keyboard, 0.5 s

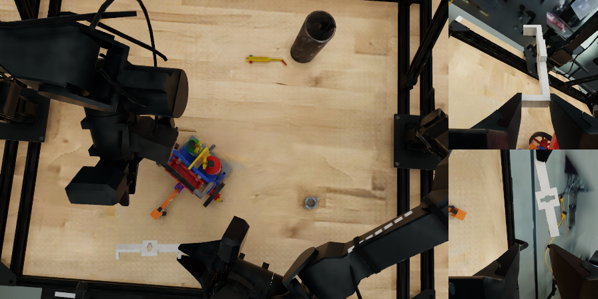R -150 491 -7, 1 63 -77, -8 -77 -63, 24. L -66 545 -107, -92 20 33, 17 -57 80, 21. Camera 756, 0 99 12, 100 0 0

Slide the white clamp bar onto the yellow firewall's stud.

R> d26 f20 w53 i4 q3 l12 x1 L> d58 r1 w42 k3 e9 j5 x21
